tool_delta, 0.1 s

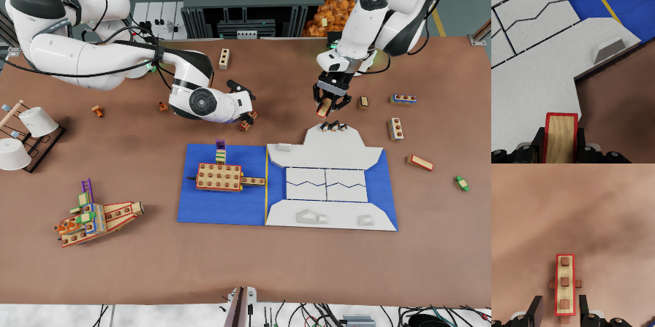R -24 820 492, 27 87 42, 84 0 -54, 39. L 273 762 471, -13 94 -32, -85 6 53, 32. Camera 936, -2 94 33, 100 2 0

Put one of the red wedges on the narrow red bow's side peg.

R499499533500499501500 L500500500500500500468
